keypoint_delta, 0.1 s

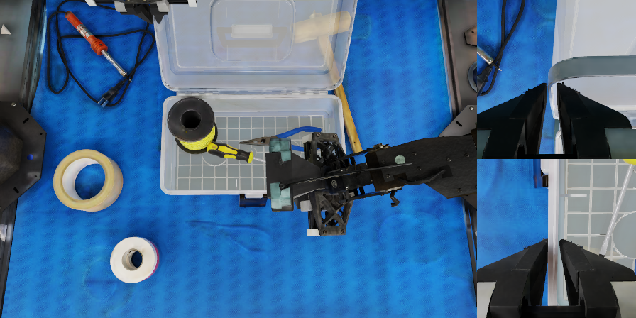R 102 604 70, -35 94 -1, -2 0 100, 6. L -133 507 339, -1 99 10, 100 1 0, 2. Camera 678, 0 98 20, 100 0 0

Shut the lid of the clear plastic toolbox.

R500500499500500507500500494 L499490469495494533504494533
